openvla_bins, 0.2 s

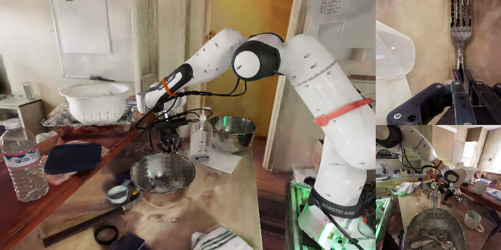R -62 152 972, 21 97 8, -95 22 -20, 11. Camera 528, 3 -93 -38

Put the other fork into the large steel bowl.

124 97 124 134 139 133 1
